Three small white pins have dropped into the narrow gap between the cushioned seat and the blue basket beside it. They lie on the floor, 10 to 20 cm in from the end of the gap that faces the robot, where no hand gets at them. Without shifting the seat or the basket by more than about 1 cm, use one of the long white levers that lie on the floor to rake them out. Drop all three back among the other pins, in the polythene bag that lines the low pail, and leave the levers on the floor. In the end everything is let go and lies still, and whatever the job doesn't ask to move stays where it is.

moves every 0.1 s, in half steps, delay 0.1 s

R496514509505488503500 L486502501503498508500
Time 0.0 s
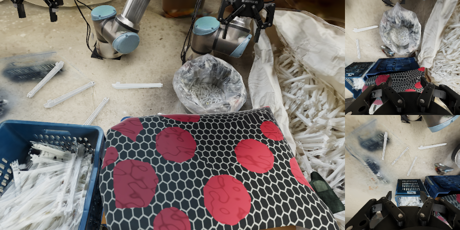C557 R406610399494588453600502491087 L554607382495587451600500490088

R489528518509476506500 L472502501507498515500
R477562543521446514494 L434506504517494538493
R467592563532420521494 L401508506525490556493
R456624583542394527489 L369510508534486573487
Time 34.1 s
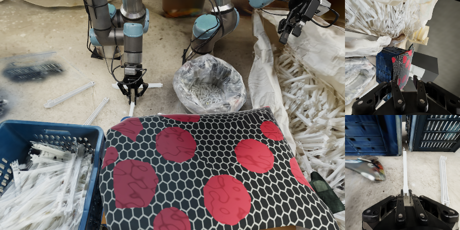C557 R468706400497583444400500505018 L593606390462536415517412455049

R503498560
R502498544
R501494528
R501490516
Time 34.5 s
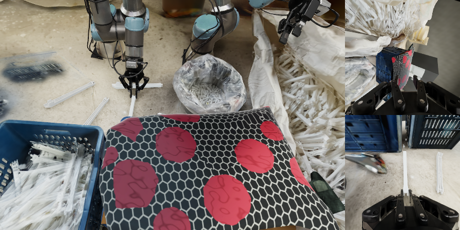C557 R468705407497583444400500505018 L593606390462536415517412455049

R501480506
R500472502
R500470498
R499472496
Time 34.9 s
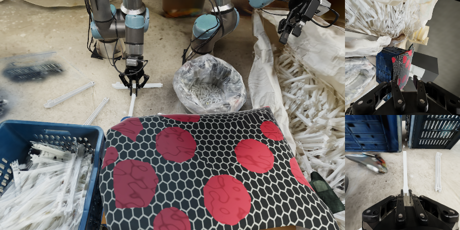C557 R468703407497583445400500505018 L593606390462536415517412455049

R500480498
R500488498
R500494500
hold
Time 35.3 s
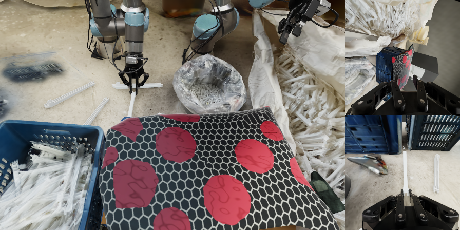C557 R468700407497583445400500505018 L593606390462536415517412455049

hold
hold
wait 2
R500492490504500499490
R499484482508500499490
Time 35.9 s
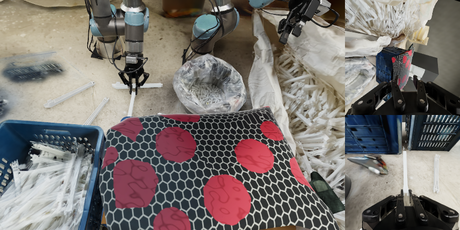C557 R468700407497583445400500505018 L593606390462536415517412455049

R496462458520500498490
R495444438530500497490
R495432416538500497490
R494424399542500496490
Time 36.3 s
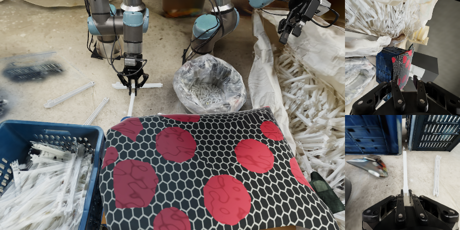C557 R468696401498588452400500505018 L593606390462536415517412455049

R493428385542500496490
R493434373540500497490
R494442367538500497490
R495450363536500497490
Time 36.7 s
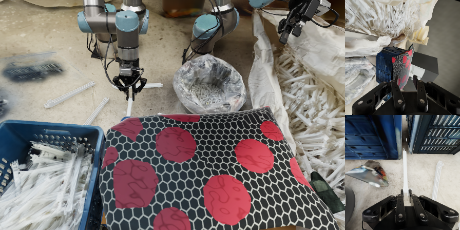C557 R467688387499595468400500505018 L593606390462536415517412455049

R496462377530500499490
R496472391526500499490
R498486423518500499490
R499498451512500500490
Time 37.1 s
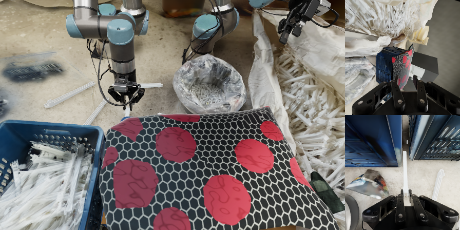C557 R467683373499598480400500505018 L593606390462536415517412455049

R499508474506500501490
R498514490
R498516502
R500516510
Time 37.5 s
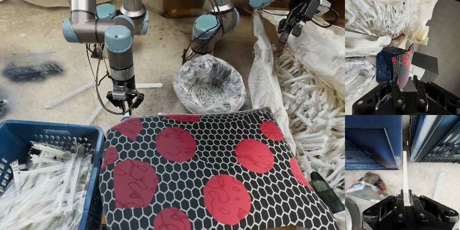C557 R467684370499598482400500505018 L593606390462536415517412455049

R502514522
R502512532
R504508542
R503504552
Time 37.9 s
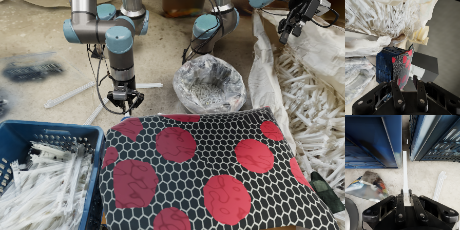C557 R467685372499598482400500505018 L593606390462536415517412455049

R504504564
R505502572
R505502580
R505502584
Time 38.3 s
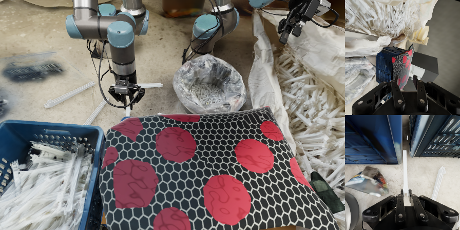C557 R467685380499598482400500505018 L593606390462536415517412455049

R506504588
R506504588
R508504586
R507504584
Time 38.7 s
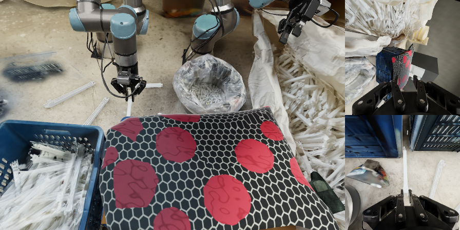C557 R468685390499598482400500505018 L593606390462536415517412455049

R509504580
R508504578
R509504570
R507502562
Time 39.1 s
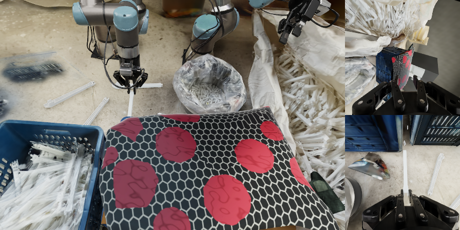C557 R469685399499598482400500505018 L593606390462536415517412455049

R506502546
R503500530
R503492518
R502482510
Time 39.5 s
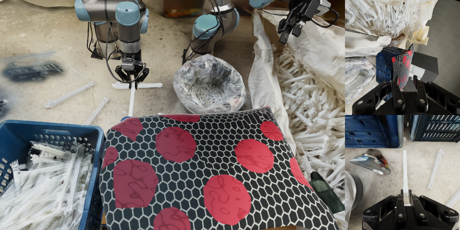C557 R470685404499598482400500505018 L593606390462536415517412455049

R496480499498500500490
R490478488496500499490
R478490469490500500490
R465504456484500501490
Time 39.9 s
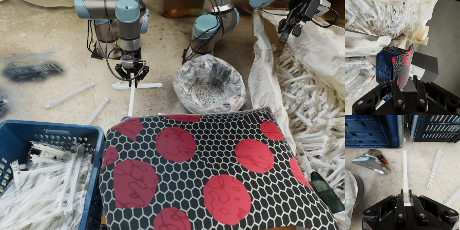C557 R469683404499598482400500505018 L593606390462536415517412455049

R465510454484500501490
R468518459486500501490
R477514472490500500490
R485512482494500499490
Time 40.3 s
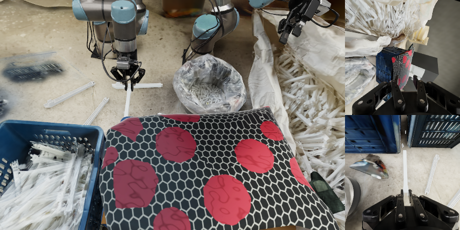C557 R465684398499597475400500505018 L593606390462536415517412455049

R492508489
R495506495
R498504498
hold
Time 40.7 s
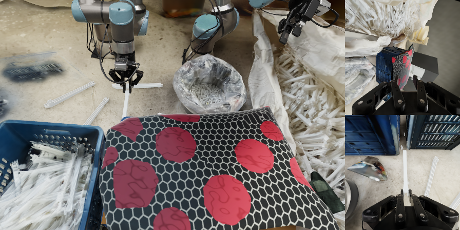C557 R464684397499596473400501505018 L593606390462536415517412455049

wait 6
R502496489502500502490
R505494481504500501490
R510484453510500500490
R515476428516500499490
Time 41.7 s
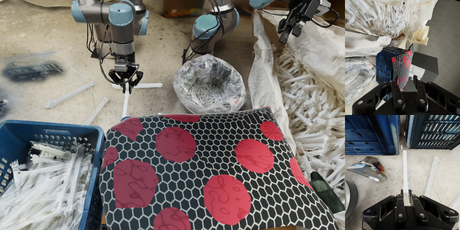C557 R464685396499597475400500505018 L593606390462536415517412455049

R518472407520500498490
R519472395522500498490
R517478391520500498490
R513484392518500499490
